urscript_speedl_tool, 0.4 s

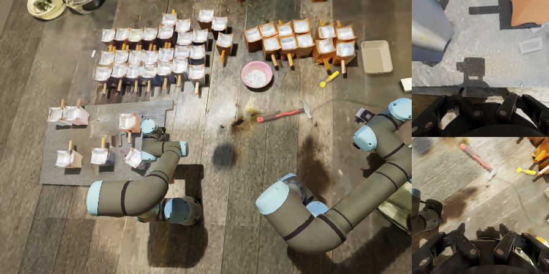R 503 1158 310, 0 100 0, 67 0 74, 88. L -448 1427 385, -5 100 0, 6 0 100, 87. Camera 1441, -14 95 28, 99 14 0

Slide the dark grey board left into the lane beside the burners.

speedl(in_tool([0.000, 0.000, 0.000, 0.00, 0.00, 0.00]), a=5) # right
rq_move(0) # right
speedl(in_tool([0.057, -0.002, 0.001, 0.00, 0.00, 0.00]), a=5) # left
rq_move(0) # left
